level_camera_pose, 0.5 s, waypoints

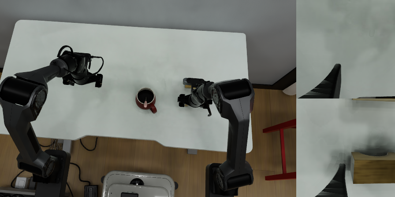R 212 1126 328, 1 99 10, 100 0 -8, 77. L -241 1011 379, 0 100 4, 100 0 -8, 99. Camera 1151, 1 95 30, 100 -1 0
R553781332501599510600500492077 L440753345500600504600500492099

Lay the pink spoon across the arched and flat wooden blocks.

R546760331501600510600500492080 L440753345500600504600500492100
